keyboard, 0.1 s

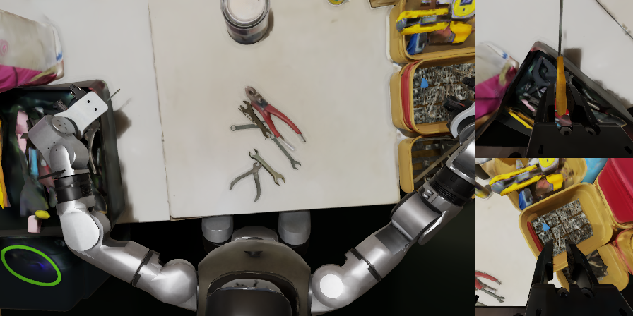R 397 701 52, 18 86 48, 94 0 -35, 17. L -396 740 14, -16 98 16, 63 22 -74, 15. Camera 874, -6 99 -9, 100 6 0

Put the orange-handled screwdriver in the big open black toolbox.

L> a39 r10 s32 i1 q10 j3 x15
